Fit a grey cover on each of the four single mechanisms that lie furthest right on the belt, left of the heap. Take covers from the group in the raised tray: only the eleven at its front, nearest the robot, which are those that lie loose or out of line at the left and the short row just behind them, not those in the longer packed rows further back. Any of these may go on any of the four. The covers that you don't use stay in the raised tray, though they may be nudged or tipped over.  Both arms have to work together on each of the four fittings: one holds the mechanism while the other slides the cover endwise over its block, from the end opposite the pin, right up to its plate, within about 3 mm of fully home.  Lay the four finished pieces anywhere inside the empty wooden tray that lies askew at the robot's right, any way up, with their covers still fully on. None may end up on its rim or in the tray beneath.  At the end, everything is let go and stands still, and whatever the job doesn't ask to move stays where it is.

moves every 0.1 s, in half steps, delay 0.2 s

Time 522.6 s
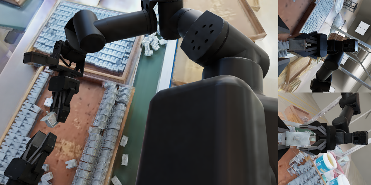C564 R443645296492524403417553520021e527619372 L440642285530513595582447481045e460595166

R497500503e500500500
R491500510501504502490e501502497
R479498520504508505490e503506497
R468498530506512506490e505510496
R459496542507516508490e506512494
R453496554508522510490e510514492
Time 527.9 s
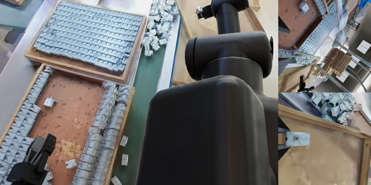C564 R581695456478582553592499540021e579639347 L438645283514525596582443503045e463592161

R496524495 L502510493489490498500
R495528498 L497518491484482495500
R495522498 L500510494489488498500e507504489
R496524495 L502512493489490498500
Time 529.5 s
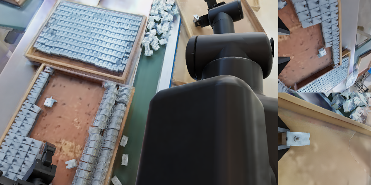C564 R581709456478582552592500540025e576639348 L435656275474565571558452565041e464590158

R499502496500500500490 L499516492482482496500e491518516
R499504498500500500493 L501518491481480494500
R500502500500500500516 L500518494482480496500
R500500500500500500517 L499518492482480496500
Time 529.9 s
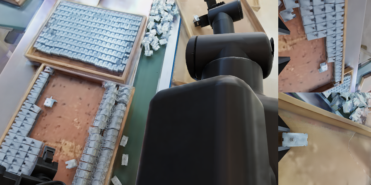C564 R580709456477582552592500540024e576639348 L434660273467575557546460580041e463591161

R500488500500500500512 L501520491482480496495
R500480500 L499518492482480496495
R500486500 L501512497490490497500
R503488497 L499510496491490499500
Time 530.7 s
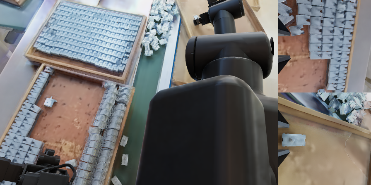C564 R580704455477582552592500540040e577639347 L432666269460586530523478595037e458594170

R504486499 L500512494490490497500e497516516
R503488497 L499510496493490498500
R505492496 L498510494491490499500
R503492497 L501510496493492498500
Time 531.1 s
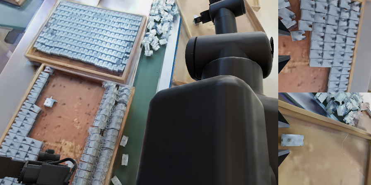C564 R580701455477582552592500540040e578639347 L432668268459589520514484598037e457596174

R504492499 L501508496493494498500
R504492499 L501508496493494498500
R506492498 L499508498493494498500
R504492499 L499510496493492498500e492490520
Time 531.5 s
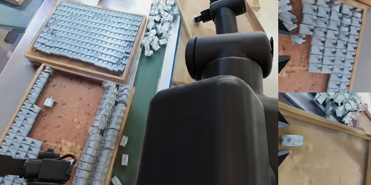C564 R580700455477582552592500540040e579639347 L432669267459590514509489599037e456597177

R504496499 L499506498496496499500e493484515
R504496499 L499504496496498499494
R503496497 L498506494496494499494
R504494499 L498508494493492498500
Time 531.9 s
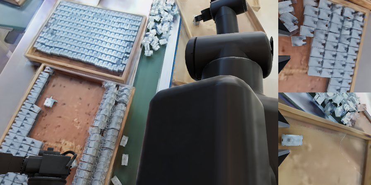C564 R580698455477582552592500540040e579639346 L431670266459591509505492600036e455595180

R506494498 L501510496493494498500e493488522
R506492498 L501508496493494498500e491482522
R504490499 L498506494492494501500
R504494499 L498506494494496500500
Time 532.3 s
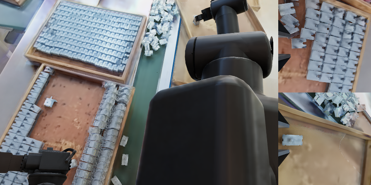C564 R580697455477582552592500540040e579639346 L431671266460592504500496600031e454594182

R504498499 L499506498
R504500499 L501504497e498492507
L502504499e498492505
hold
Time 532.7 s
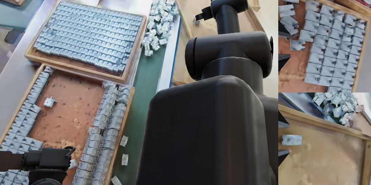C564 R580696455477582552592500540040e580639346 L431672265460592500497499600031e453593185

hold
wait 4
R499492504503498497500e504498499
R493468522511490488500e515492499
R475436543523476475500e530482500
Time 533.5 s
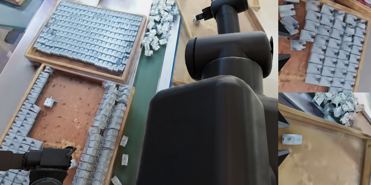C564 R581696455478582552592499540040e580638346 L431672265460592500498499600031e453592185

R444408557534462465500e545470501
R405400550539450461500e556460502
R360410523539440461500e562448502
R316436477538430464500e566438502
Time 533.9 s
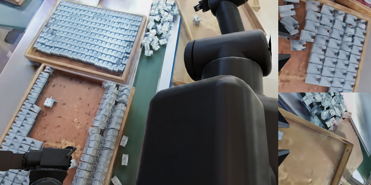C564 R573682464481575563580475554040e587634346 L431672265460592500498499600031e453592185

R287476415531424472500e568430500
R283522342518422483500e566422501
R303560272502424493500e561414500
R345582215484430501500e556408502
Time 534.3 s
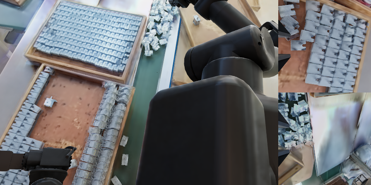C564 R541670460467563570546446570040e598624346 L431672265460592500498499600031e453592185

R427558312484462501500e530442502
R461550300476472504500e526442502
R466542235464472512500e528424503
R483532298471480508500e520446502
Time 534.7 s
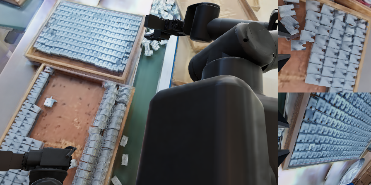C564 R509681412439565546512450586040e608608346 L431672265460592500498499600031e453592185

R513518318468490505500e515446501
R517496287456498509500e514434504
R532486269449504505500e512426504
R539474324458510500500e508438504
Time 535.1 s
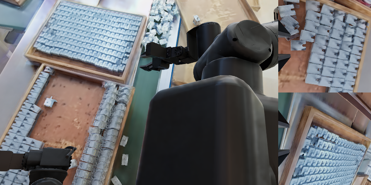C564 R506685370430567524505471596040e612596347 L431672265460592500498499600031e453592185

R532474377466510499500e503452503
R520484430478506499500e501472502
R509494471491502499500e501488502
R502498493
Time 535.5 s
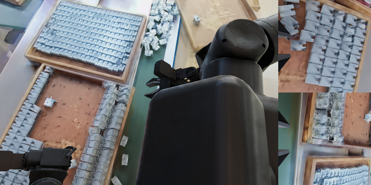C564 R512681338430571509511498599040e614585347 L431672265460592500498499600031e453592185

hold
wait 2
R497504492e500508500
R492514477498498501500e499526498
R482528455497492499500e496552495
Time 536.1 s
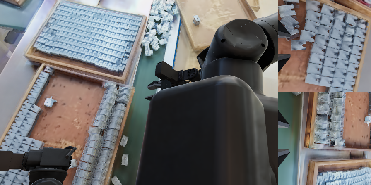C564 R513680336430571508512500599040e614585347 L431672265460592500498499600031e453592185

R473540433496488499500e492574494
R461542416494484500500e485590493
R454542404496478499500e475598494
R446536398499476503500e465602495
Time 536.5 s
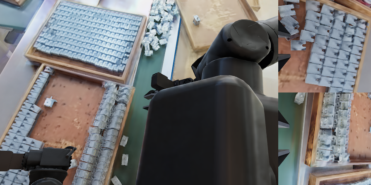C564 R510687326431572502506502600040e613595346 L431672265460592500498499600031e453592185

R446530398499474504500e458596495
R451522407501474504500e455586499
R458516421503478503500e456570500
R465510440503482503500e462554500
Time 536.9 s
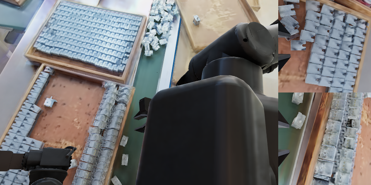C564 R501694306431572490488503599040e606613345 L431672265460592500498499600031e453592185

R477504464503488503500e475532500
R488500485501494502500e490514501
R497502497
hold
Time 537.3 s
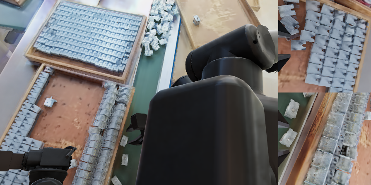C564 R495696296432571484478500598040e600623345 L431672265460592500498499600031e453592185

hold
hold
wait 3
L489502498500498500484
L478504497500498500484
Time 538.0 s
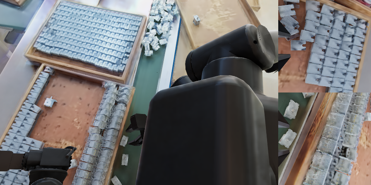C564 R495696296432571484477500597040e600623345 L431672265460592500498499600031e453592185

L472504497500500500489
L473502496
L472502497500500500484e497484503
L470502498500500500484e498482505
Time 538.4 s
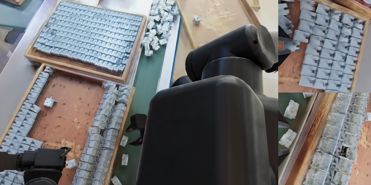C564 R495696296432571484477500597040e600623345 L427673264460592500497499600016e453592185

L469502496501500502493
L475504494
L485510494
L495514498
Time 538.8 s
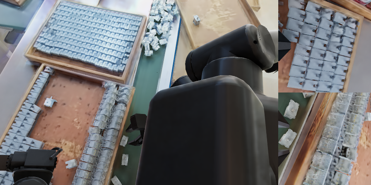C564 R495696296432571484477500597040e600623345 L421674264460592500497498600000e452590186

L504516499
L506516500
L506512500
L510514499
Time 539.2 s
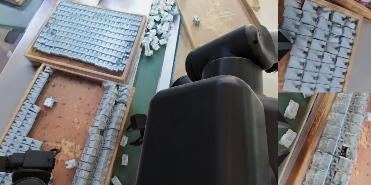C564 R495696296432571484477500597040e600623345 L420675264460592500497498600000e452591186

L515514499
L518514502
L520514502
L520514502
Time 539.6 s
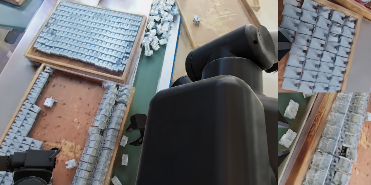C564 R495696296432571484477500597040e600623345 L420675265459591501496497600000e452591187

L522514501e498496511
L522514503e498496513
L520514504
L520514502
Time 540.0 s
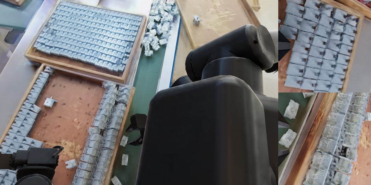C564 R495696296432571484477500597040e600623345 L421675266459591501496497600000e452591188

L522514501
L521514499
L520514502
L520514502
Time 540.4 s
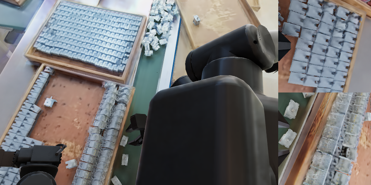C564 R495696296432571484477500597040e600623345 L423675267459591501496497600000e452590189

L519506500
L516498499
L523492499497502497533
L523484499499500498533
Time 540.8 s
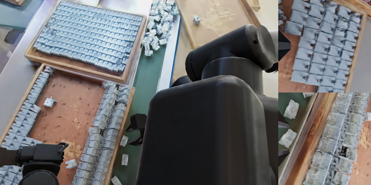C564 R495696296432571484477500597040e600623345 L424675268459591501496498600000e452590190

L517484500500500500526
L517484500500500500508e497478503
L522482501e498476505
L518482502
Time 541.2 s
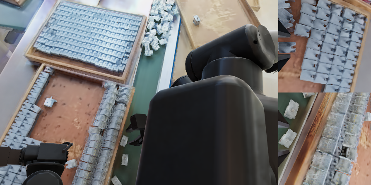C564 R495696296432571484477500597040e600623345 L428673268460592500496499600032e452589190

L510492499
L504498499
hold
hold
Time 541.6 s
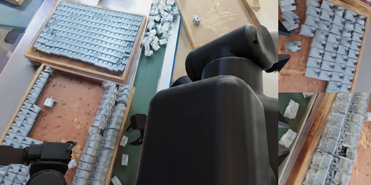C564 R495696296432571484477500597040e600623345 L431671268460592500497498600033e451587190

hold
R489504499500500500486 L503510501500498500500
R480510496500500500486 L508520504500496500500
R473510495501500502490 L512530504499496498500
R475512494500500500489 L505528502
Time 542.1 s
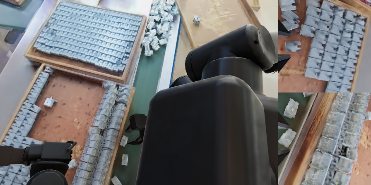C564 R494697296432571484477500597033e599624345 L431672268460592500496498600033e451587191

R477514495500500500491 L496524501
R484510495498500501494 L494516502e498496511
R492510496 L496518501e498496511
R494510496 L492516501
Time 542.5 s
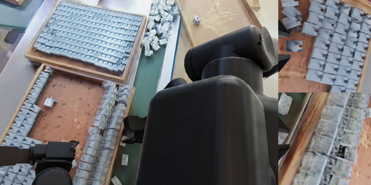C564 R489699296432571484477500597020e596629343 L432676269461592499494498600033e451590193

R494506496 L493514498
R494506496501500502495 L497514499
R495508498501500502495 L498514501
R497506497 L499510503
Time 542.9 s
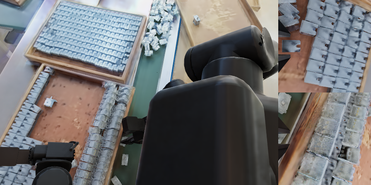C564 R488701295432571484477500597018e595630342 L430679269460592499494499600033e451590194

L501504502
R499498496500500500486 L501502502500500500467
R499498498500500500486 L503502501500500500467
R499498498498500501493 L503502501500500500479
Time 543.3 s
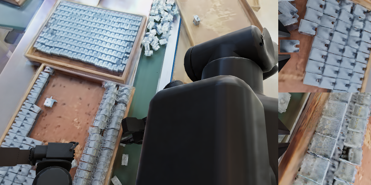C564 R488702295432571484477500597011e594631342 L430680269460592499494499600027e451590194

L503502501500500500480
L502502499500500500480
hold
R500494500 L502492499
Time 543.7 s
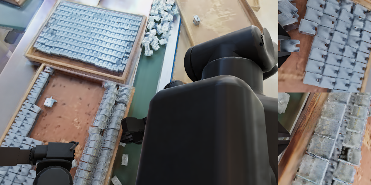C564 R487702295431571484477500597005e594631342 L430680269460592499494498600021e451590195

R500488500 L502482499
R500484500 L498470501
R501484502 L494466502
R501484502 L494468502
R500490500 L496478501
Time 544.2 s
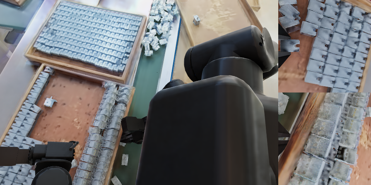C564 R487700295431571483477501597005e595630342 L431677269461592499494499600021e451589194

L497490503
L498496501
L498496501
L498496501
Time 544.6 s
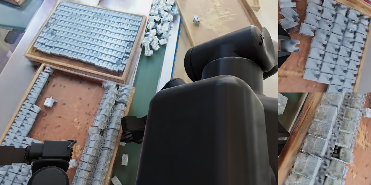C564 R487698295431571484477501597005e595630342 L430674269461592499494499600021e451587193

L498496501
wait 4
R506490500497498499496 L503494501503508501490
R513480500492494496496 L505488502507514502490
R514474504490494497496 L504484501508516504490
R511476507491494499496 L504488499506514504490
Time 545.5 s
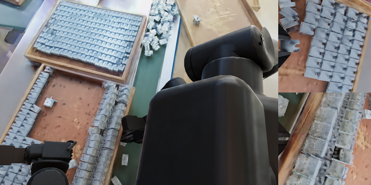C564 R489697294432571481476503597005e595629343 L431673269460592502498497600021e451586192

R511476502491494499496 L507492502508514504490
R512476504491494499496 L509496501508516504490
R513474502491494499495 L511498501508518504490
R512476504493494498496 L511498501507516502490
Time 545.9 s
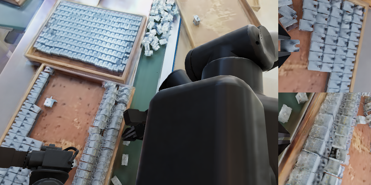C564 R491692294435571473471510595005e597624348 L432670270458590511509491599021e452584187

R510474503491494499496 L511500501507516502490
R508472504490492497496 L511498501508516504490
R508472504490492497496 L513500500508516504490
R504474507493494498496 L511500501505516502490
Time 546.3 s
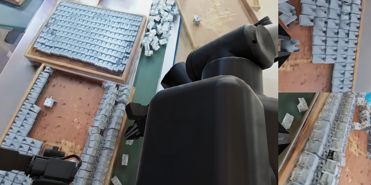C564 R494687294438570465467517593005e598619351 L434670270458588522521486597021e453583182

R504474505493496498496 L511500501505516502490
R502472506491494499496 L511498501508516504490e510508473
R502470506491494499495e494476525 L513500500508518504490e511510471
R500474506494494500496e492478526 L513502502507516502490
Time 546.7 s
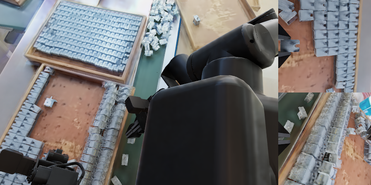C564 R496682294441569457463524590005e599615354 L436669271459586531533482593021e454582178

R498474505494494500495 L511500502507514502490
R498472505493494498496 L511500501508516504490
R496470506493494498496 L513500500508518504490
R496472506494496500496 L513502500507514502490
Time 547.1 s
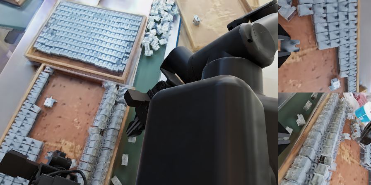C564 R496677294444567450460531586005e598612358 L438668271461583540544478587021e456583174

R496474506494496500496 L511500501507514502490
R498472505493494498496e489482523 L513500500508518504490
R496470506493494498495e486482526 L511500501508518504490
R494472506494494500495 L511500501507514502490
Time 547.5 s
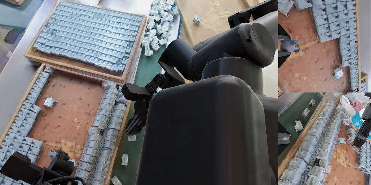C564 R496671295447564445457536583005e597610360 L441668272465579550554474580021e457583170

R496474506494494500496 L511500501507514502490
R496472506493494498496 L513500500508516504490
R496470506493494498496 L513500500506516504490
R494472506494496500496 L511500501505516502490
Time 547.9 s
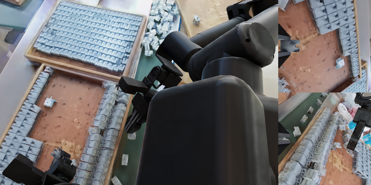C564 R496665295451562439454542579005e595607363 L443667273469575558564471571021e458582167

R494476506496496501496 L511498501507514502490e509510484
R495478504496496499496e489484517 L506498500505512502490e509512484
R497480503496496499496e489484517 L510498503505510502490
R496484506496496499496 L506496506505510502490
